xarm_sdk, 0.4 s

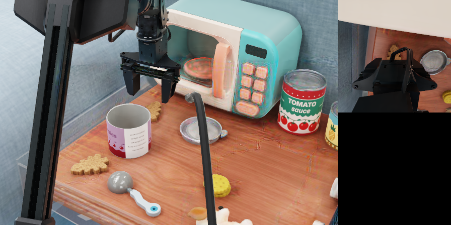R 390 174 47, 0 0 -100, 22 -98 0, 49. Camera -163 -275 495, 66 49 -57, 60 -80 0
arm.set_servo_cartesian([389.6, 174.3, 47.5, 180.0, 0.0, 12.7])
arm.set_gripper_position(835)

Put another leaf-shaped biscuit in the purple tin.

arm.set_servo_cartesian([390.2, 175.8, 36.9, 180.0, -0.1, 11.6])
arm.set_gripper_position(846)
